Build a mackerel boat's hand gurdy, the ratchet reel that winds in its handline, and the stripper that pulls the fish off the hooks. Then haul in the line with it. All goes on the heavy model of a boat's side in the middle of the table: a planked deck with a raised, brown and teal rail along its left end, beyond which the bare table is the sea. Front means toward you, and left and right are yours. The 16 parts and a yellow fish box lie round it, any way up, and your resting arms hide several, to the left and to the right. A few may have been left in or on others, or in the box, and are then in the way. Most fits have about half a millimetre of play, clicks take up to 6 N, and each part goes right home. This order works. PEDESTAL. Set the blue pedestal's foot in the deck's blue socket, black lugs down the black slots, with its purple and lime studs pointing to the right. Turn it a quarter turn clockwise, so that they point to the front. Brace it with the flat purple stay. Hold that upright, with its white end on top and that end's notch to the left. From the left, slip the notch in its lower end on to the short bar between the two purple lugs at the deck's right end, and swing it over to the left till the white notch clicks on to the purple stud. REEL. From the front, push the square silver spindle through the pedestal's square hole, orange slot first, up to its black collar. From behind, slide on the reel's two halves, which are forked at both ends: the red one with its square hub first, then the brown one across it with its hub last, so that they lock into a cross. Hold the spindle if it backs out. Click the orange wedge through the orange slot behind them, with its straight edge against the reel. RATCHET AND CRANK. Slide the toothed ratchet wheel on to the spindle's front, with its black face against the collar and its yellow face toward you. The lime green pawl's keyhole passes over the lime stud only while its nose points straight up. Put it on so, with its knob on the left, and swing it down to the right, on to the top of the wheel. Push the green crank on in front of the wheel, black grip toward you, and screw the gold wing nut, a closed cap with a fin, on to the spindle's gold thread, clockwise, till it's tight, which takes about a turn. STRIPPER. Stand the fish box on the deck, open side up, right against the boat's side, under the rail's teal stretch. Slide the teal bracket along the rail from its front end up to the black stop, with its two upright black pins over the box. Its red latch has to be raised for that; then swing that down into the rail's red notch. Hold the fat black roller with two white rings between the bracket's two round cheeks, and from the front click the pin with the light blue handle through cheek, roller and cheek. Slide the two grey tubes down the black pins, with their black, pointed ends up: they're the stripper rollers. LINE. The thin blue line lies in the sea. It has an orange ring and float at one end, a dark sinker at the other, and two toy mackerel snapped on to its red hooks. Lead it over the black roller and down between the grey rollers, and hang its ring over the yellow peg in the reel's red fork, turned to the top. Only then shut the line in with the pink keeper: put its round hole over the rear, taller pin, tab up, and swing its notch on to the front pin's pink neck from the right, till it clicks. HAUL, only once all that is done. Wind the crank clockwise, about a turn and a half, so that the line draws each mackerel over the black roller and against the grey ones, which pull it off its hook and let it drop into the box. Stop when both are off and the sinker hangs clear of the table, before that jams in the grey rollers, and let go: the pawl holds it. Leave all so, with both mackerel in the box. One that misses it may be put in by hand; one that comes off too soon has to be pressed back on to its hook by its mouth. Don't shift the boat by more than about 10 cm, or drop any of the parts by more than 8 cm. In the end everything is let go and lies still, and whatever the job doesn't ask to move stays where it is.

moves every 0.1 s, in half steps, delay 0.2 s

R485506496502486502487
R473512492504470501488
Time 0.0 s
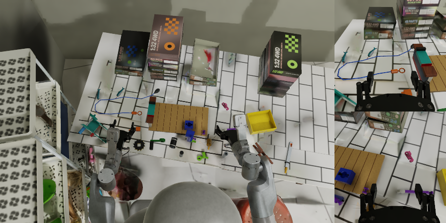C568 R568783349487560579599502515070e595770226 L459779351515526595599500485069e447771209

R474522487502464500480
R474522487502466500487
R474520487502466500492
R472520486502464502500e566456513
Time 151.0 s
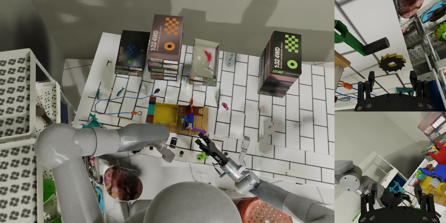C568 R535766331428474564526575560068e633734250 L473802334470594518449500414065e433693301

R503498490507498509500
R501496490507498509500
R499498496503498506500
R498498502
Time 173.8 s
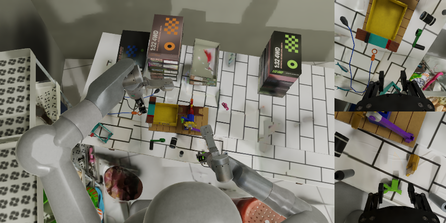C568 R546799323493590543597496524045e620749258 L480761360513599503525499403030e430675295

R499514508502504498484
R499512508500504498500
R499512506500504498500e497490521
R497512506501504496500e495488523
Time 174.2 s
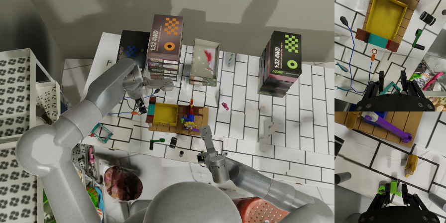C568 R546801325497589545598493521021e621744263 L480761360513599503525499403030e430675295

R499508506
R501504504
hold
hold
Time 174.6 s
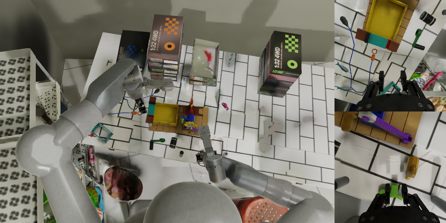C568 R546803326499589545598491518021e620743266 L480761360513599503525499403030e430675295

hold
R502514500500502500500
R502526500
R499530496
R499526494
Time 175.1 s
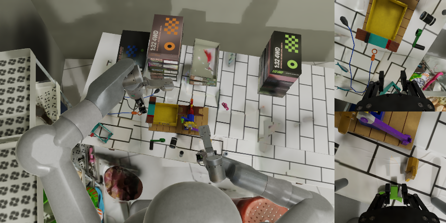C568 R546805326500589546598491518021e620743266 L480761360513599503525499403030e430675295

R499514496500502500484e501488510
R499506496498502500484e504484514
R502474514500500500491
R503450526500500500493
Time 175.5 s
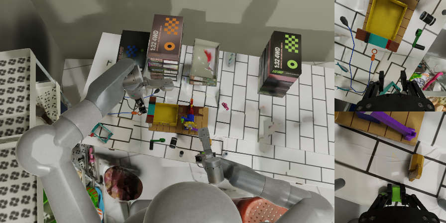C568 R546809325500589545598492517014e620743267 L480761360513599503525499403030e430675295

R501458524502500500493
R500482512502500500493e503486510
Re503492506
hold
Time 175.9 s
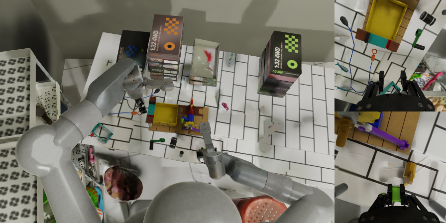C568 R546803329500589545598492516013e620740269 L480761360513599503525499403030e430675295

hold
hold
R498474514511490492490
R494448529522480487490
R487434536526478486490
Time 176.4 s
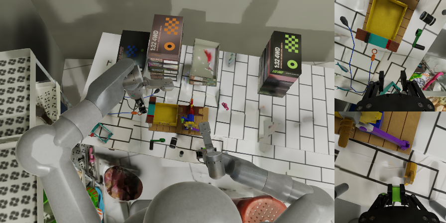C568 R546802329500589546598490518013e620739271 L480761360513599503525499403030e430675295

R486434534524478485490e501452538
R489434536526478482490e501452536
R489434538528478482490
R486440534526476482490
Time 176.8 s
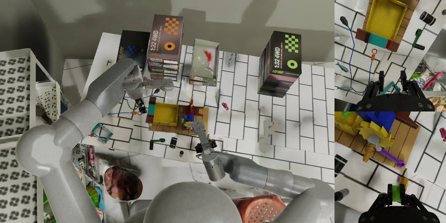C568 R544790336501580561593476529013e620733275 L480760360513599503525499403030e430675295

R482444529524476483490e495488511
R479452523524478483490
R479456521524478483490
R478462517522478483490
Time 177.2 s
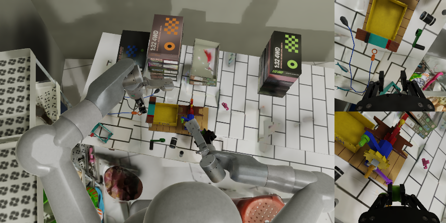C568 R542778343500567574583458537013e620728279 L480760360513599503525499403030e430675295

R476464515522478481490
R473470512522478481490
R473472510524478481490
R473476508523478479490
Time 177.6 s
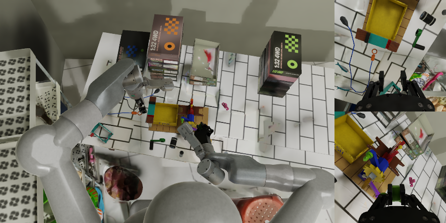C568 R538770347496554584570442541013e619726281 L480760360513599503525499403030e430675295

R473480506521478479490
R472482502521480479490e493502507
R472484502523480479490e491504505
R471496496521480479490
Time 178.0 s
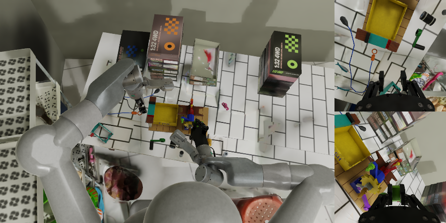C568 R533765349489539591554425539013e617724284 L480760360513599503525499403030e430675295

R473500496521482479490
R471502494523482479490
R469504492523482479490
R470512490523482479490e483514508
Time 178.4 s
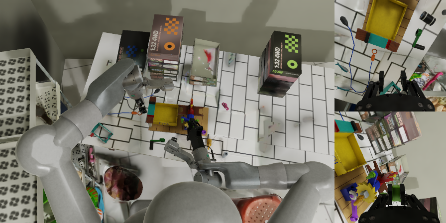C568 R527763349482525595537412531013e615724286 L480760360513599503525499403030e430675295

R470514488525484478490e482522504
R472530484523486477490
R467530482523484479490
R480522489513490488490
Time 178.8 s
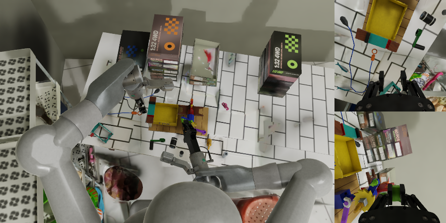C568 R521764347473511596520404517013e612726288 L480760360513599503525499403030e430675295

R485518492511492488490e495522493
R481514492517490488490e495526491
R487522492513494488490
R492516501505496493490
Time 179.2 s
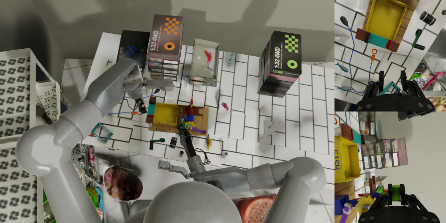C568 R517767345466502594509401505013e608728289 L480760360513599503525499403030e430675295

R495506511
R498500516502498500490e503504496
R498500514e505508493
R502504516502500498490
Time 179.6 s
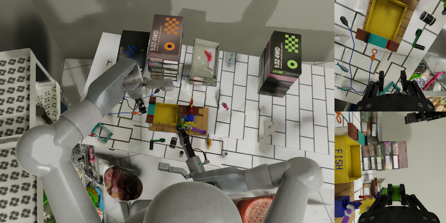C568 R515770345463500593505400502013e607730289 L480760360513599503525499403030e430675295

R502502512
R499500506
hold
hold
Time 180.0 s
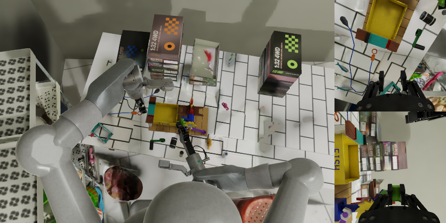C568 R515770348463499593504400501013e607730288 L480760360513599503525499403030e430675295

hold
R499500504498498500490
R501500508498496500490
R501498510
R503500510
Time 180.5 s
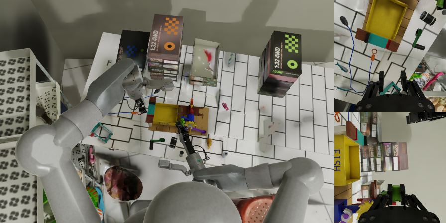C568 R515770348462500592504400502013e607730289 L480760360513599503525499403030e430675295

R503500510
R501500508
R501500506
hold
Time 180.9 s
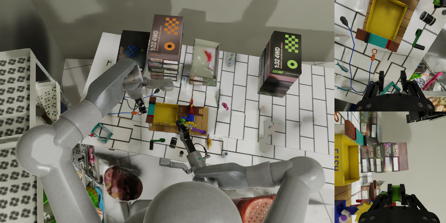C568 R515770350461500592504400502013e608728289 L480761360513599503525499403030e430675295

hold
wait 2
R501500506
R502500512
R502500516
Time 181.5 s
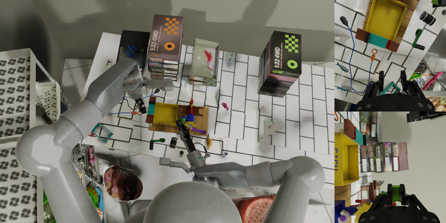C568 R515770351461500592504400502013e608728289 L480761360513599503525499403030e430675295

R502500516
R503500510
R503500506
R503500504
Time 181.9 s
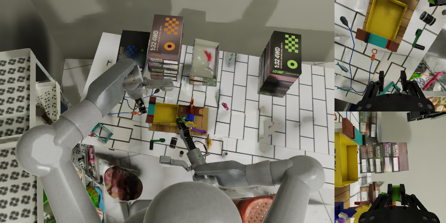C568 R515770353461500592504400502013e607727290 L480761360513599503525499403030e430675295

hold
hold
hold
R504496499500502516490
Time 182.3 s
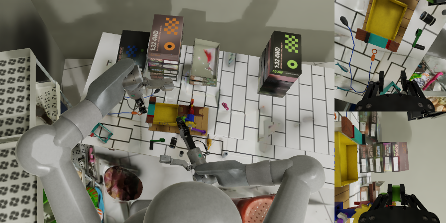C568 R516770353461500592504400501013e607728290 L480761360513599503525499403030e430675295

R508494499502502530490
R510494499503504536490
R510496499505504536490e507556463
R510496499505502538490e506558457
R512496498503502538490
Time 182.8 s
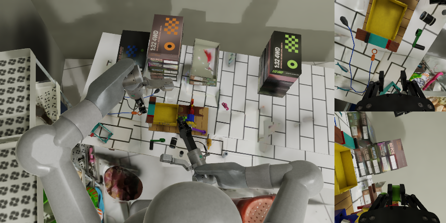C568 R517769353463491593524403500013e608733286 L480761360513599503525499403030e430675295

R512498498503502538490
R510498497505502536490
R510498497505502536490e492554455
R508500499505500536490e491558449
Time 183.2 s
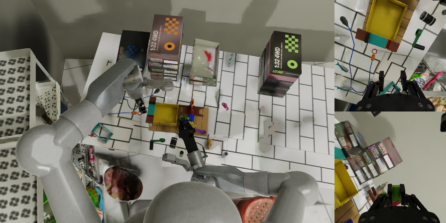C568 R519769353468479593549413497013e608743280 L480761360513599503525499403030e430675295

R512500498503502538490
R512500498503502538490
R510500499503502538490e475544463
R508502497503502536490e472548455
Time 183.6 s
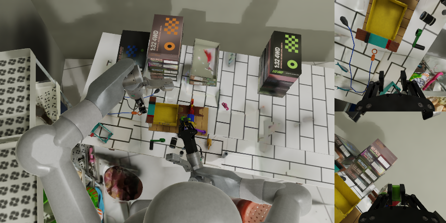C568 R521769353475469592570429495013e605752272 L480761360513599503525499403030e430675295

R512502496503504538490
R510502497505502538490
R508504499505502538490
R506504499505502536490e460540459
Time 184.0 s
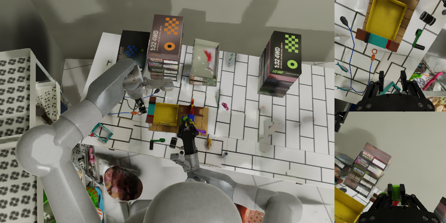C568 R523769352486462591586450493013e600759266 L480761360513599503525499403030e430675295

R506504499503502536490e459542449
R512506496501502538490
R506502497501502522490
R500500500501500506490e488508489
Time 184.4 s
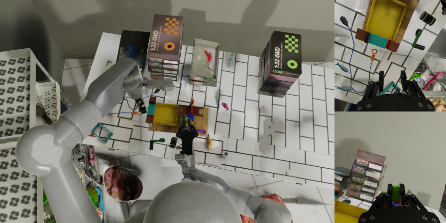C568 R525770352497457590596474491013e593765261 L480761360513599503525499403030e430675295

hold
hold
hold
hold
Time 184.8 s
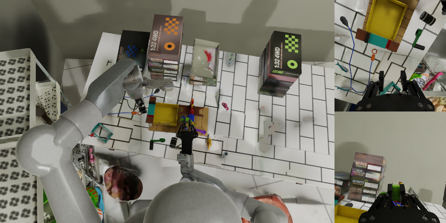C568 R525770352500456590598480491013e590767259 L480761360513599503525499403030e430675295

R500498498500500500514 L496498529501496496515
R500500498500500500506 L492496558503492492515
Re488512473 L489498568503492492511
R499512478e490520453 L489500568503492492500
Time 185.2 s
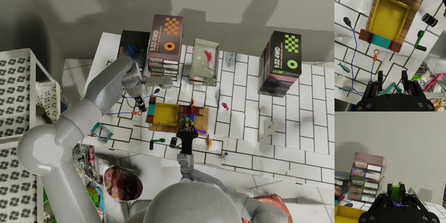C568 R525770352500456590598480491018e590767258 L480760364515599504527499404038e431676296

R504528453 L489500570503492492500
R499528446 L489500568503492492500
R476530455494490497512e495514444 L495502539501496496500
R453532464487484496512e490516439 L500504512
